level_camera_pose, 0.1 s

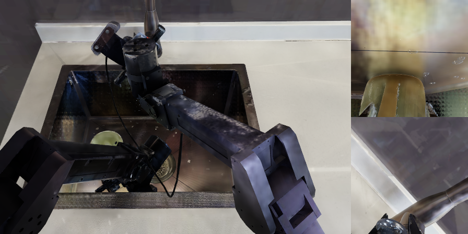R -99 438 555, -24 13 96, 66 -71 26, 19. L -157 707 355, -44 77 47, -74 -2 -67, 46. Camera 756, 0 80 60, 100 0 0
R475609389476513596566429526019 L461677339456577547426498433046

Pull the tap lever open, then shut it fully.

R476609387477513597566429525000 L461676340457576548425499434046
